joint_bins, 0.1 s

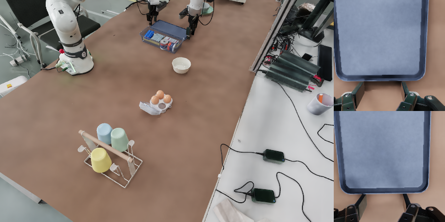R joints 57 48 26 -91 -26 134 97, 125 153 10, 0 0 -100, -5 -100 0, 65. L joints 6 49 -50 -110 52 133 112, 467 136 10, -1 0 -100, 5 100 0, 65. Camera 884 -1138 848, -24 54 -81, 89 46 4

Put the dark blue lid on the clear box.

128 128 128 128 128 128 127 188 128 128 128 128 128 128 128 189
